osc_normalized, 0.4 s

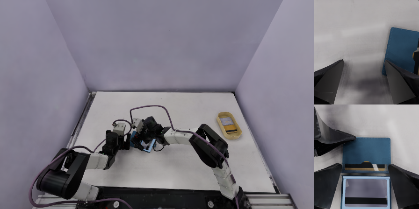R 334 138 31, 28 76 -58, 94 -35 -1, 91. L 334 247 25, 86 -6 -50, -13 -99 -9, 85. Camera -121 20 857, 66 1 -75, 0 -100 -1

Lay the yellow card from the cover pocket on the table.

[-0.001, 0.005, -0.036, 0.000, 0.000, 0.000, -1.00, -0.009, 0.005, -0.010, 0.012, 0.023, 0.007, -0.85]
